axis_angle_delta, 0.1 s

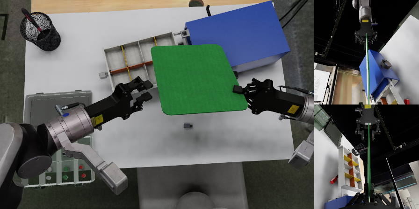R 327 -40 222, 34 94 -9, 50 -10 86, 2. L 334 165 239, 43 -83 -34, -50 10 -86, 29. Camera 204 146 816, 17 -1 -98, -6 -100 0

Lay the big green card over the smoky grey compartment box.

right position: 0.0 0.0 0.0; gripper: 0.0
left position: 1.3 -2.1 -0.8; rotation: 0.64 -0.40 -0.66 0.3; gripper: 2.8
